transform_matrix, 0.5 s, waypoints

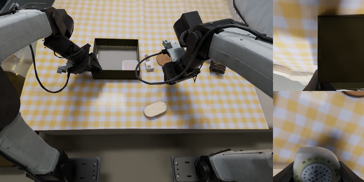R 302 -139 94, 14 11 -98, 36 -93 -6, 50. L 347 138 84, -4 -53 -84, 100 2 -6, 2. Camera 48 0 551, 41 -1 -91, -2 -100 0
right matrix: 0.923 0.358 0.142 0.302 0.344 -0.932 0.113 -0.139 0.173 -0.055 -0.983 0.094; gripper: 0.050
left matrix: -0.051 0.998 -0.042 0.347 0.845 0.021 -0.534 0.138 -0.532 -0.063 -0.844 0.084; gripper: 0.002

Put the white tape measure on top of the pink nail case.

right matrix: 0.991 0.079 0.112 0.379 0.079 -0.997 0.006 -0.011 0.112 0.003 -0.994 0.132; gripper: 0.040
left matrix: -0.052 0.998 -0.041 0.347 0.845 0.022 -0.534 0.138 -0.532 -0.063 -0.844 0.084; gripper: 0.000
